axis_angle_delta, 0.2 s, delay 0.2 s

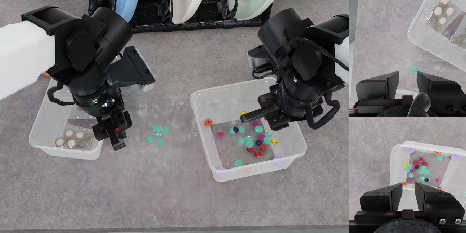R 268 -172 104, 20 3 -98, -33 94 -4, 21. L 257 103 109, 5 -18 -98, 94 34 -2, 29. Camera -116 -11 717, 54 3 -84, 0 -100 -3

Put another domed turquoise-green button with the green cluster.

right position: 3.4 1.9 -3.5; rotation: -0.47 0.70 -0.53 13.4; gripper: 2.0
left position: -3.1 3.6 0.3; rotation: -0.82 -0.38 0.42 13.1; gripper: 2.9
